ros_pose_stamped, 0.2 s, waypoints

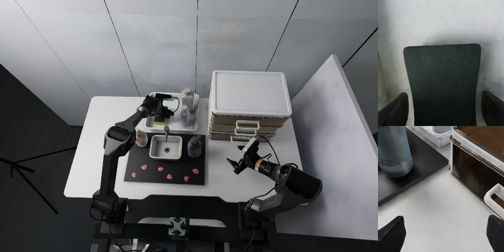R 256 -237 98, 54 63 -56, 76 -65 0, 81. L 500 150 26, 26 -3 -96, -12 -99 0, 71. Camera -86 -45 1047, 46 3 -89, 4 -100 -1
right_pose: {position: {x: 0.2560, y: -0.2369, z: 0.0977}, orientation: {x: -0.801, y: -0.371, z: -0.426, w: 0.196}}
right_gripper: {position: 0.0809}
left_pose: {position: {x: 0.5002, y: 0.1497, z: 0.0257}, orientation: {x: 0.989, y: -0.061, z: 0.133, w: 0.008}}
left_gripper: {position: 0.0711}

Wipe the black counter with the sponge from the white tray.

right_gripper: {position: 0.0816}
left_pose: {position: {x: 0.5012, y: 0.1497, z: 0.0262}, orientation: {x: 0.989, y: -0.061, z: 0.136, w: 0.008}}
left_gripper: {position: 0.0561}
